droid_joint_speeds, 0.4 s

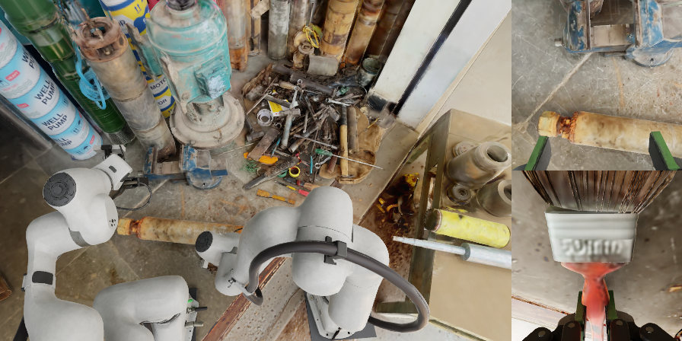R joints 62 13 9 -147 -3 142 -1, 119 33 23, -10 -29 -95, 97 -24 -3, 14. L joints 5 -63 7 -160 2 127 11, 351 365 403, 48 0 -87, 0 -100 -1, 86. Camera -85 -25 1213, 48 -2 -88, -8 -100 -2

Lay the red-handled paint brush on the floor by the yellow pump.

[-0.02, 0.00, 0.02, 0.00, -0.02, 0.00, 0.01, 0.61, 0.00, 0.00, 0.00, 0.00, 0.00, 0.00, 0.00, 0.00]
